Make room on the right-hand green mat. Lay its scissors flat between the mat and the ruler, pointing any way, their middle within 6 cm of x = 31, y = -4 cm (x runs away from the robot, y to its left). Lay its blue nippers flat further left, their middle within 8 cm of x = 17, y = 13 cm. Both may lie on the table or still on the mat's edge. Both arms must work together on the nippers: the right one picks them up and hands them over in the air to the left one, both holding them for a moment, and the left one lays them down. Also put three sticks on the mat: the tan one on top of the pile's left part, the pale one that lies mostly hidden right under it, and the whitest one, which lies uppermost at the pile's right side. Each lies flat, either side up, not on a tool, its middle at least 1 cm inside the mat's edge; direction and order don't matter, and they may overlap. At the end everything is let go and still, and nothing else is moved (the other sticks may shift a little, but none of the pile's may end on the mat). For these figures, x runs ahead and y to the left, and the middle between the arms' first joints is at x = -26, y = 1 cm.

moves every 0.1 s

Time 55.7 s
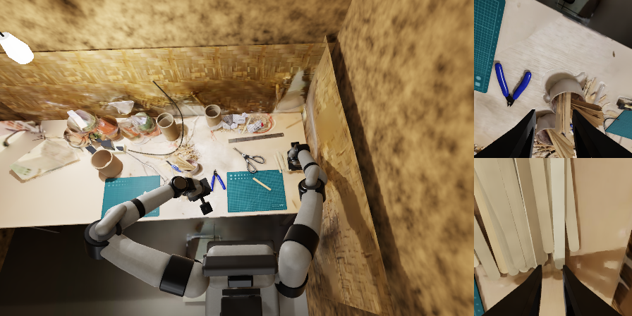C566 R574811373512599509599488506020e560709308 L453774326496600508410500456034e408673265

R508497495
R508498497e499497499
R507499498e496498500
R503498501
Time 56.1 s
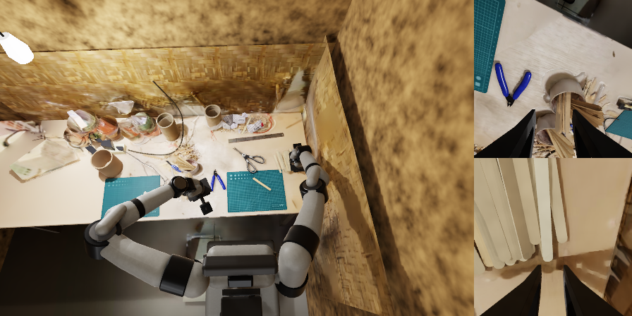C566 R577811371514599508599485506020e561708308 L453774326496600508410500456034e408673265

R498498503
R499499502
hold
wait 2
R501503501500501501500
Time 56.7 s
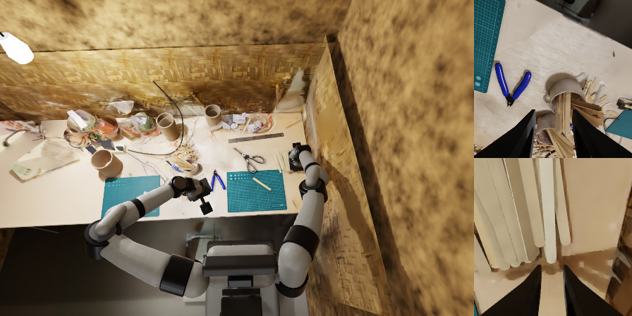C566 R576810372513599509599486505020e561708308 L453774326496600508410500456034e408673265

R501506503500502502500
R501507502
R498508499499501502500
R498505498
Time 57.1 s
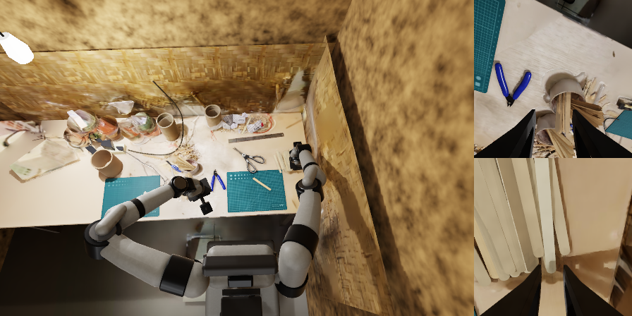C566 R576812374511599510599489503020e558710309 L453774326496600508410500456034e408673265

R500502498
R501501498
R500501498
R500501498
R500501498
R500501498
R500501498
R500501498
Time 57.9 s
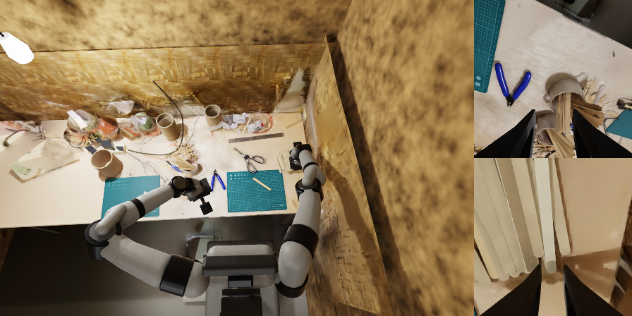C566 R576812373511599509599489503020e558710309 L453774326496600508410500456034e408673265

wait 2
R502500499
hold
R502503497
R502506496
R502507496
R504505498
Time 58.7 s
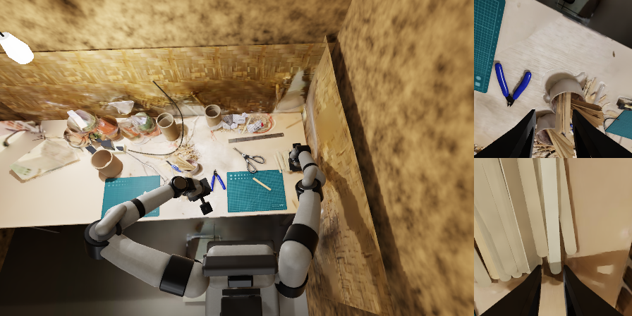C566 R576814372510599509599490504020e558711309 L453774326496600508410500456034e408673265

R504502500
R503502500
R503502499
hold
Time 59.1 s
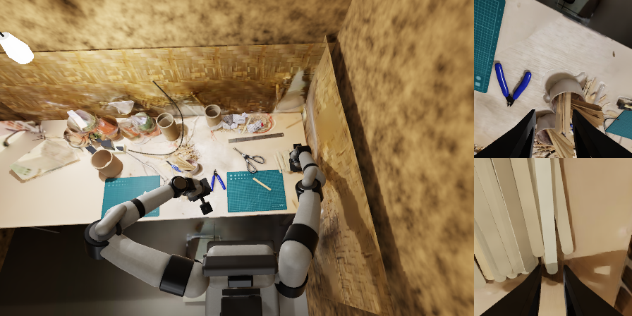C566 R577814372511599508599489503020e558711309 L453774326496600508410500456034e408673265

R502500501
hold
hold
hold
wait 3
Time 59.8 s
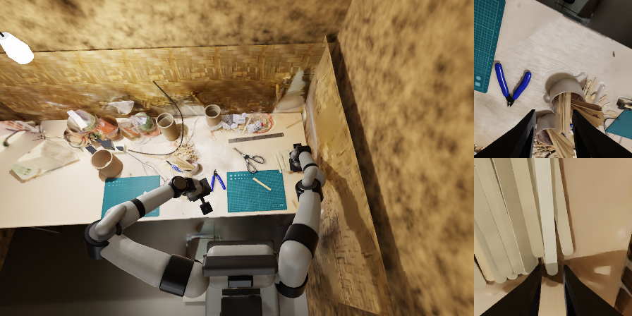C566 R577814372511599509599489503020e558711309 L453774326496600508410500456034e408673265

hold
R500500500500500499495
R500500500500500499495
R500500500500500500495
R501500500500500500495
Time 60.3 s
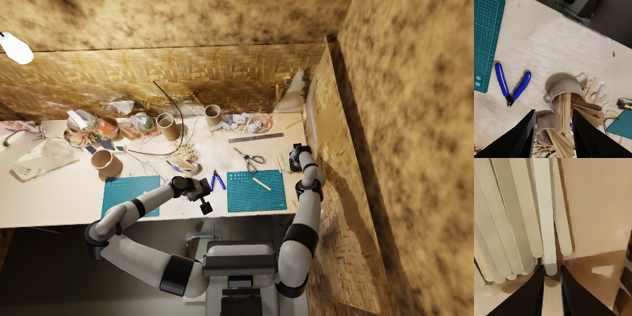C566 R577814372511599509599489503014e558711309 L453774326496600508410500456034e408673265

R500500500500500500495
R500499500500500500495
R500500500500500500495
R500500500500500500495
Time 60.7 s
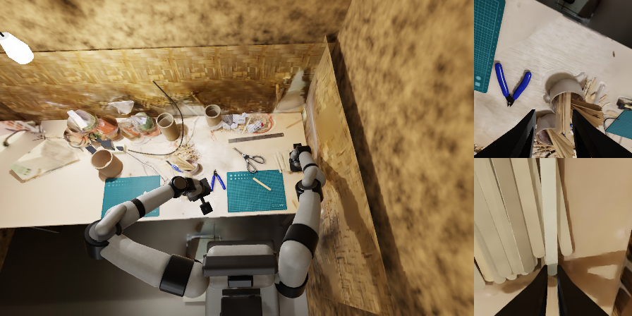C566 R577814372511599509599489503008e558711309 L453774326496600508410500456034e408673265

R500500500500500500495
R500500500500500500495
R500499500500500500507
hold
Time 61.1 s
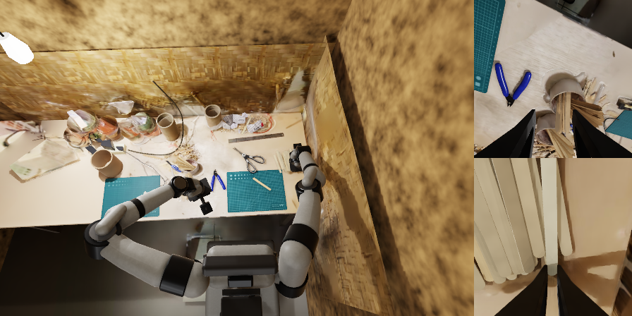C566 R577814372511599509599489503008e558711309 L453774326496600508410500456034e408673265

hold
hold
hold
R499492500500500500508
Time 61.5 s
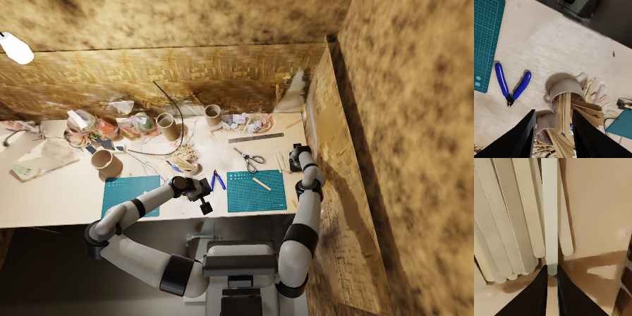C566 R576814372511599509599489503008e559710309 L453774326496600508410500456034e408673265

R500484500
R495478494499494500500
R491474490499487500500
R484484485499481501500
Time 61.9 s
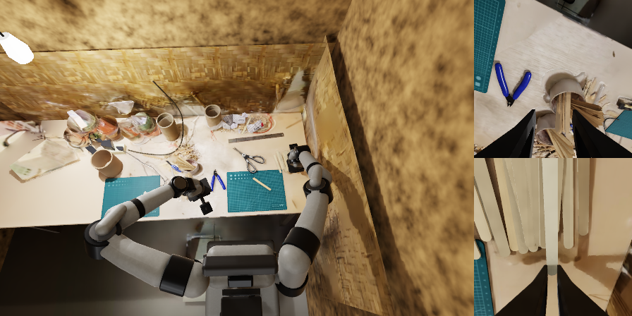C566 R571808368508599508598490517008e564703306 L453774326496600508410500456034e408673265

R480493484500477502500
R477498480499475503500
R476498480499476503500
R477498481499476503500
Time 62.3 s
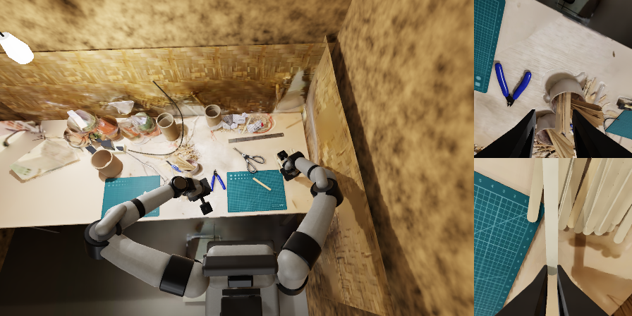C566 R561808360501600508586495550008e568695303 L453774326496600508410500456034e408673265

R476497483499475503500
R476498481499476502500
R476498481499476502500
R477504483499478503500
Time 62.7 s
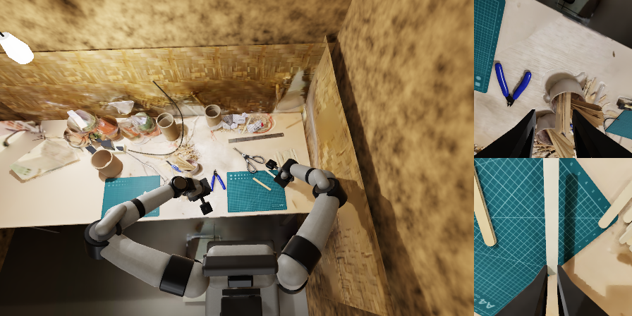C566 R550808352495600506564499577008e568691301 L453774326496600508410500456034e408673265

R480509485499480502500
R489513490499488501500
R494514496499495501500e503512502
R499510501e504512501
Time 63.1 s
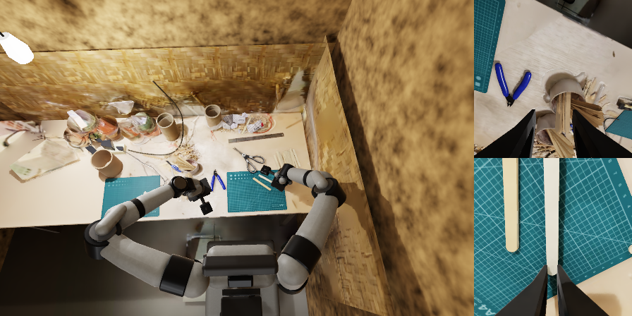C566 R546812349492600505551499586008e568692301 L453774326496600508410500456034e408673265

R501509498
R504504499
R503501501
R502500501
